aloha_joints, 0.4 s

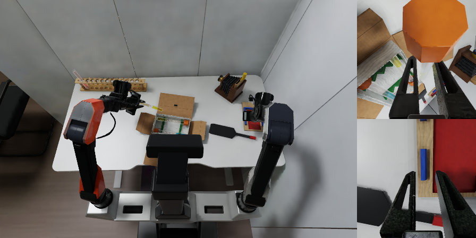R joints -15 115 -58 4 7 -6, 397 -387 71, 43 -2 -90, -5 -100 0, 19. L joints -14 115 -70 5 -17 -79, 438 172 128, 49 -41 -77, 70 -34 62, 16. Camera -114 -35 986, 48 2 -88, 2 -100 -1
[-0.246, 2.004, -1.226, 0.081, -0.291, -1.379, 0.17, -0.254, 2.002, -1.018, 0.070, 0.130, -0.104, 0.21]

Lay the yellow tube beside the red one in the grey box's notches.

[-0.482, 2.106, -1.250, 0.123, -0.342, -1.833, 0.00, -0.254, 2.002, -1.018, 0.070, 0.130, -0.104, 0.21]
